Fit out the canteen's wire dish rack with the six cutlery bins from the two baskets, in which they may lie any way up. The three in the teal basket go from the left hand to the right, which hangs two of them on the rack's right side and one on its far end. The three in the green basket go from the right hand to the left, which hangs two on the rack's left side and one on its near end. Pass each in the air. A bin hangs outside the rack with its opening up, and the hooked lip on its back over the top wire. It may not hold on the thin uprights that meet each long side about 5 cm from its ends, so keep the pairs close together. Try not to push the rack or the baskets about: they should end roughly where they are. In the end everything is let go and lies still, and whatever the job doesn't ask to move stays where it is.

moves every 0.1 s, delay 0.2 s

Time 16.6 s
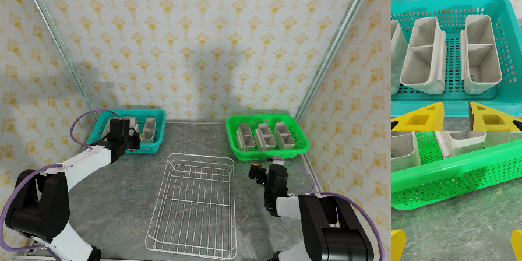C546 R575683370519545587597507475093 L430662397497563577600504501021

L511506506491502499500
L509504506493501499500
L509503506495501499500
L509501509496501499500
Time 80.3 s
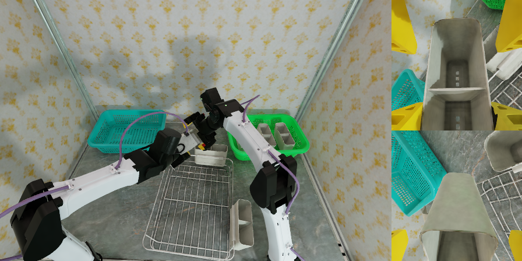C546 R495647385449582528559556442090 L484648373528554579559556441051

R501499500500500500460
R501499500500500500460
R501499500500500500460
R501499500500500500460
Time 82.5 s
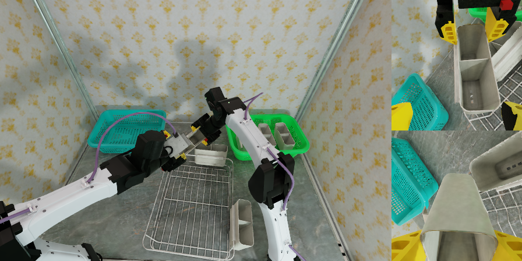C546 R503650389457586526565550442051 L479637363537548579561552440076

R547471474503491489490 L481516491483507497500
R536469477504493493490 L489513491486506498500
R537473475503493493490 L490510490487507497500
R539479474501492492490 L489506491487507496500
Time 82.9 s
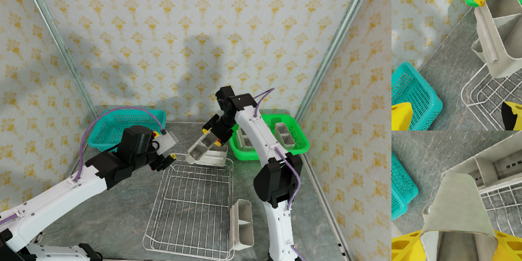C546 R515649385465591523573542446051 L471639363540556573561542434076

R546484471500492491490 L483502493486507495500
R537487475499494493490 L489499494490506496500
R538491473499493493490 L492495493490508496500
R538493473500492493490 L491496492489509495500
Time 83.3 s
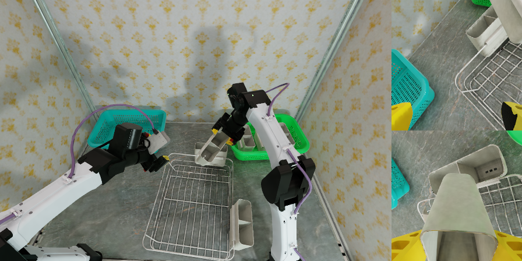C546 R525645382469592522579538452051 L465643363542563565562532428076

R543496471499491492490 L486495493488509495500
R547497475502491492490 L482499494487508495500
R548500479504490492490 L484503492485509495500
R543502482505489493490 L488506492485510495500
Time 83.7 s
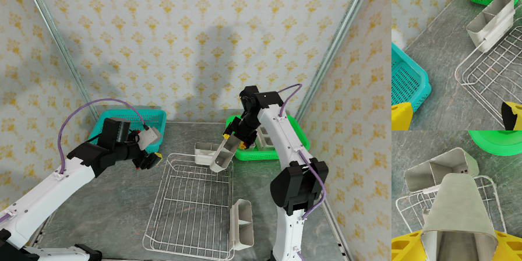C546 R536646376473594518584533456051 L458641363547566559563523425076

R539506484504488493490 L491508493485510495500
R536509485504488493490 L493508492485510495500
R536514483502487493490 L493507492486510495500
R526507487503490494490 L497505492489509496500
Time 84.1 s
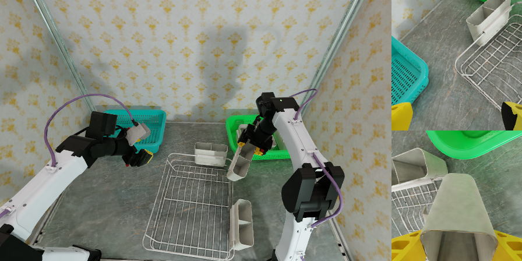C546 R550651371478597514589526463051 L452640364551569552562512422076

R516510490502490495490 L499505492490508496500
R507513492501490496490 L501505492491508496500
R504516491499491496490 L499504495491507496500
R504515491499493497490 L499504496492506497500
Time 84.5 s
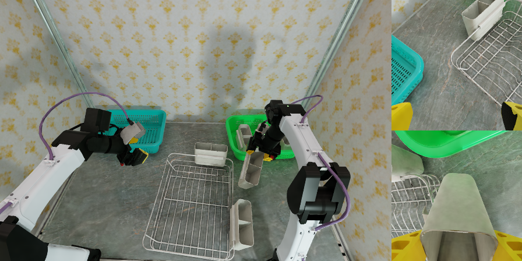C546 R558658367481598509593521471051 L448641363554571545560505420076

R504510493499495497490 L501504495493506497500
R501510493498496498490 L503503496494505498500
R499509493497497499490 L503502497495505498500
R497511492496498499490 L503502499496504498500
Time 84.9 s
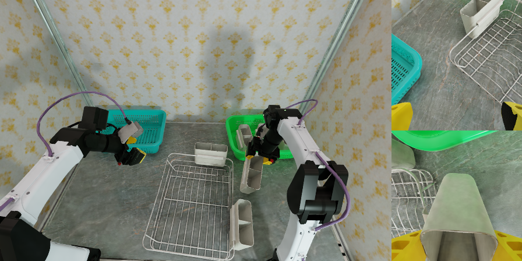C546 R558662366482598506595519477051 L447641363556571542559502419076

R496513491495498500490 L503502500497504499500
R495515491494498500490 L503502500497504499500
R494516491494498500490 L503502501497503499500
R493516491493498500490 L502502502497503499500
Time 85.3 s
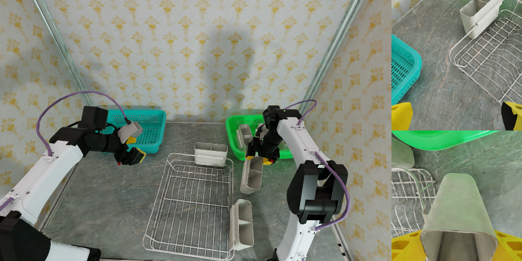C546 R558663366482598506596519478051 L447641363556572542559502419076

R494513491494498500490 L502502502497503499500
R496509492496499500490 L502502502497503499500
R497506492497499500490 L502502502497503499500
R497506492497499500490 L502502502497503499500
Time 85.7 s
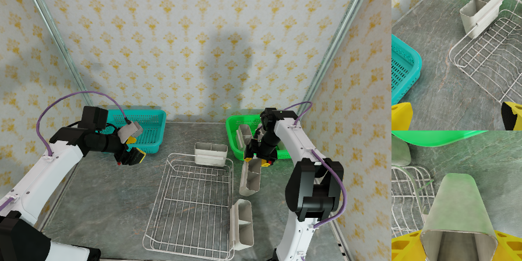C546 R557666366482598502596518478051 L447641363556572542559502419076

R497505492497499500490 L502502500497503499500
R497505492497499500490 L502502497498503499500
R498504493 L502501496
R498502495 L502500497
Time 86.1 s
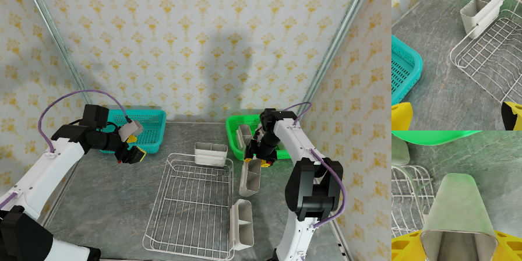C546 R557667365482598501596518478051 L447641364556572541558501418076

R499499497 L501500498
R500498498
R500498499
R500498499
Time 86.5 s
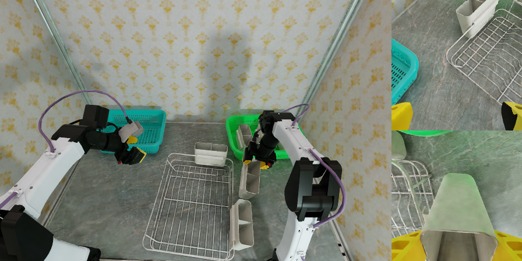C546 R556668364482598499596518479051 L447641363558572539556499417076

R500498499
R500498499
R500498499
R500497500
R500497500
R500497500
R500497500
R500497500
R500497500
R500497500
R500497500
R500498500
R500498500
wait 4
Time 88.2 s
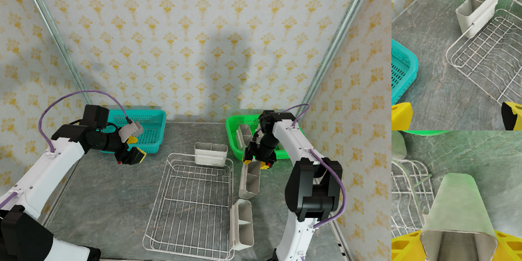C546 R556668364482598499596518479051 L447641363558572539556499417076

R490500494499498500490
R479500487498496500490
R474502489498494500490
R474505492497494500490
R482509497496497499490
R488511500496498499490
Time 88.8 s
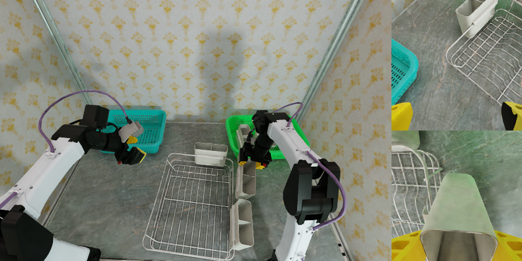C546 R550667362482598499597518486051 L447641363558572539556499417076

R492516502495499499490
R494520503493499499490
R493524503492500499490
R493527503491500499490
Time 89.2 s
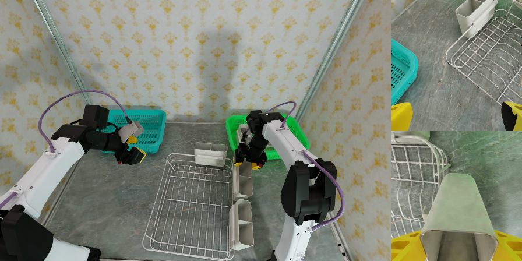C546 R546667361482598498598517490051 L447641363558572539556499417076

R494523501492500500490
R495521501492500500490
R495520502493501500490
R495520502493501500490
